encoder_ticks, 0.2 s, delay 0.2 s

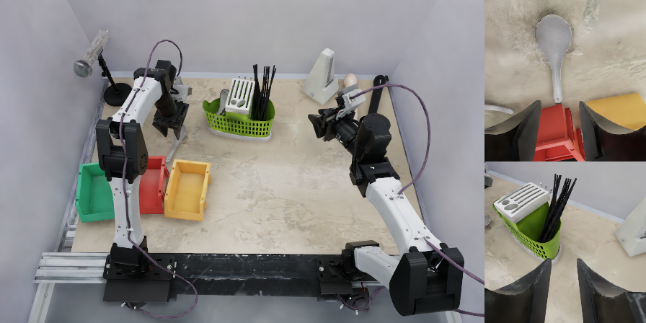R joints 5 62 42 15 -24 -2, 368 -193 279, 86 50 -10, 51 -86 -1, 30. L joints -7 130 115 -71 4 9, 426 249 86, 9 -8 -99, -30 -95 6, 41. Camera -152 11 975, 47 0 -88, 1 -100 0
2105,2756,2521,2214,1774,2027,30,1968,3523,3362,1245,2093,2154,41

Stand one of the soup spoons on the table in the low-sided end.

2105,2756,2521,2214,1774,2027,31,1958,3560,3326,1277,2049,2117,40
